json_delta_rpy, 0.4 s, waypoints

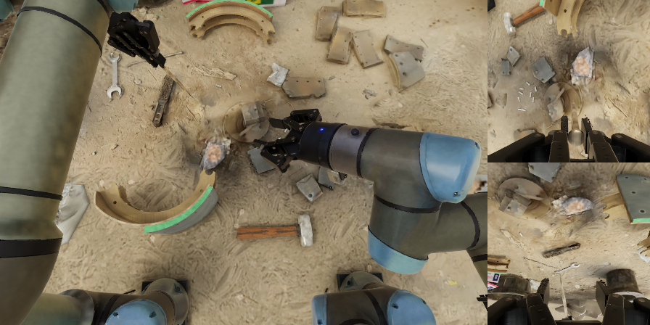R 396 8 367, 47 61 -64, -79 61 0, 56. L 593 258 366, -9 -43 -90, 23 87 -44, 18. Camera 182 69 817, 31 -2 -95, -3 -100 1

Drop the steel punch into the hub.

{"right": {"position": {"x": -0.1, "y": 0.2, "z": 0.0}}, "left": {"position": {"x": 59.2, "y": 218.4, "z": -3.9}, "rotation": {"roll": 9.9, "pitch": -5.6, "yaw": 20.7}, "grip": 0.00}}
